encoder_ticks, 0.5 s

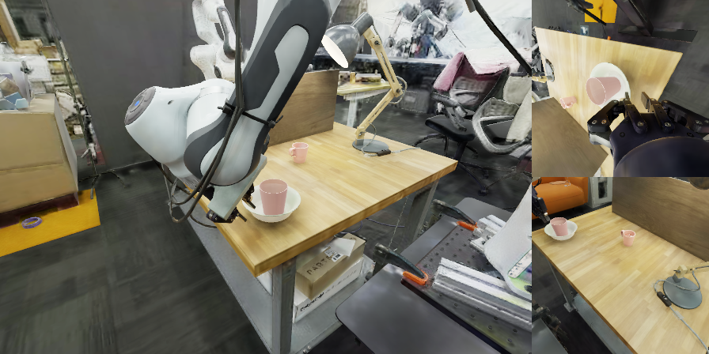R joints 53 39 -11 -106 -22 123 48, 462 305 64, 7 -54 -84, -16 83 -54, 32. Camera 23 566 436, 71 -52 -48, -60 -80 -2
2655,2493,1925,842,1796,3446,2595,32

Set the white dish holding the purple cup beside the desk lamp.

2665,2497,1915,854,1778,3421,2617,32
